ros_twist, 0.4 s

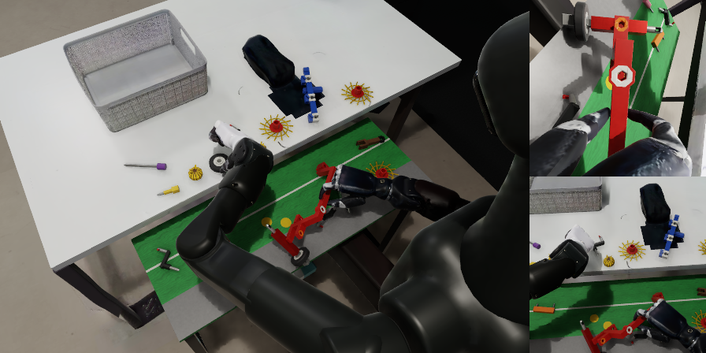R 369 -30 -26, 23 72 -66, 61 42 67, 16, tips 1 92 166, -1 129 182, -14 93 121, -32 100 124, -51 106 119. L 580 152 38, 24 44 -86, 88 -47 0, 77, tips -5 78 165, -6 170 168, 12 111 112, 28 109 113, 48 110 110. Camera -14 345 882, 48 -26 -84, -47 -88 0

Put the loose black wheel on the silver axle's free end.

right_twist: {linear: {x: -0.001, y: 0.002, z: 0.002}, angular: {x: 0.00, y: 0.00, z: 0.00}}
right_gripper: {position: 0.000}
right_thumb: {thumb_x: 0.000, thumb_y: 0.000, thumb_z: 0.000}
right_index: {index_x: 0.000, index_y: 0.000, index_z: 0.000}
right_middle: {middle_x: 0.000, middle_y: 0.000, middle_z: 0.000}
right_ring: {ring_x: 0.000, ring_y: 0.000, ring_z: 0.000}
right_little: {little_x: 0.000, little_y: 0.000, little_z: 0.000}
left_twist: {linear: {x: 0.001, y: 0.001, z: 0.001}, angular: {x: 0.00, y: 0.00, z: 0.00}}
left_gripper: {position: 0.082}
left_thumb: {thumb_x: 0.000, thumb_y: 0.000, thumb_z: 0.000}
left_index: {index_x: 0.000, index_y: 0.000, index_z: 0.000}
left_middle: {middle_x: 0.000, middle_y: 0.000, middle_z: 0.000}
left_ring: {ring_x: 0.000, ring_y: 0.000, ring_z: 0.000}
left_little: {little_x: 0.000, little_y: 0.000, little_z: 0.000}
